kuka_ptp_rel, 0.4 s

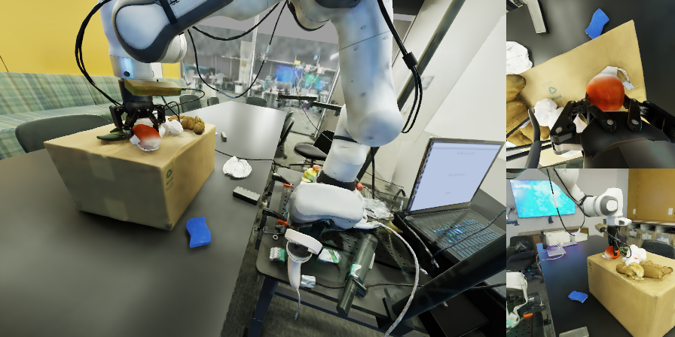R joints 2 26 14 -98 -5 125 32, 645 166 290, 1 0 -100, 26 97 0, 73. Camera 194 565 512, 17 -86 -49, -95 -27 15

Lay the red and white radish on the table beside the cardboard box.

PTP_REL {A1 1.36, A2 -4.01, A3 0.97, A4 2.51, A5 0.85, A6 -6.38, A7 1.83}
GRIP(32.7)
